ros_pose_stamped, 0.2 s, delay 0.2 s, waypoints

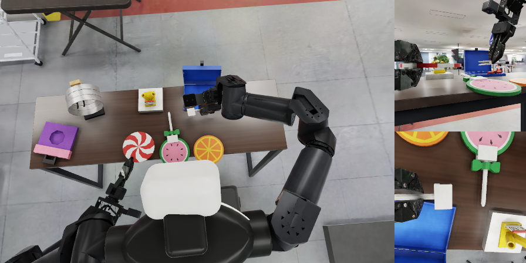R 502 -83 89, 16 27 -95, 98 10 19, 10. L 316 226 75, 88 -47 -1, -1 1 -100, 7. Camera 38 -32 1269, 30 -2 -95, -11 -99 -1
right_pose: {position: {x: 0.5021, y: -0.0834, z: 0.0890}, orientation: {x: -0.654, y: -0.740, z: -0.156, w: 0.031}}
right_gripper: {position: 0.0104}
left_pose: {position: {x: 0.3161, y: 0.2258, z: 0.0753}, orientation: {x: -0.366, y: 0.610, z: -0.602, w: 0.364}}
left_gripper: {position: 0.0070}

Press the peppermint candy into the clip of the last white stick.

right_pose: {position: {x: 0.4629, y: -0.0742, z: 0.0990}, orientation: {x: -0.626, y: -0.764, z: -0.150, w: 0.044}}
right_gripper: {position: 0.0000}
left_pose: {position: {x: 0.3307, y: 0.1740, z: 0.0853}, orientation: {x: -0.317, y: 0.634, z: -0.631, w: 0.315}}
left_gripper: {position: 0.0000}
